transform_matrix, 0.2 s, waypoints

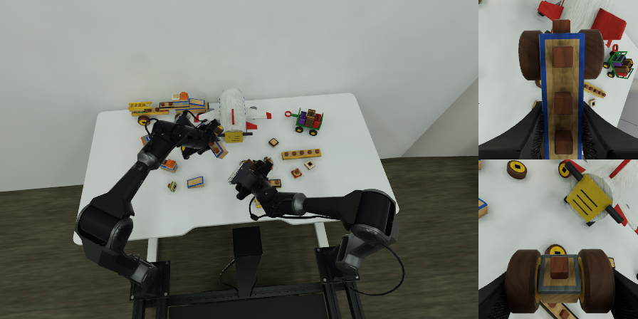R 289 -34 160, 75 21 -62, 56 -70 45, 75. L 358 74 255, 40 -43 -81, 39 -72 57, 31. Camera -145 19 1007, 50 -3 -87, -7 -100 -1
right matrix: 0.343 0.560 0.754 0.289 0.686 -0.698 0.207 -0.034 0.642 0.447 -0.623 0.160; gripper: 0.075
left matrix: 0.833 0.386 0.398 0.358 0.540 -0.724 -0.428 0.074 0.123 0.572 -0.811 0.255; gripper: 0.031

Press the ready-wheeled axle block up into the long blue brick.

right matrix: 0.350 0.528 0.774 0.293 0.683 -0.709 0.175 -0.037 0.642 0.467 -0.609 0.166; gripper: 0.034
left matrix: 0.836 0.459 0.301 0.339 0.548 -0.718 -0.428 0.042 0.020 0.523 -0.852 0.222; gripper: 0.000
